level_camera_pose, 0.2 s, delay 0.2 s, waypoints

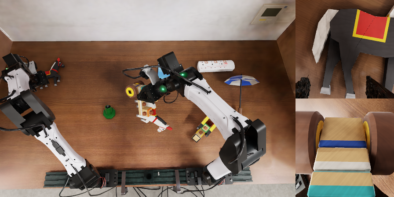R -14 663 295, -71 70 -1, 53 55 64, 31. L -549 830 440, -16 93 33, 90 0 43, 60. Camera 860, 1 92 39, 100 -1 0
R496666324429570499553555564031 L363708360484593533590500543060

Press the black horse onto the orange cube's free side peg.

R496666324429570498553555565000 L363711361485594532590500543060
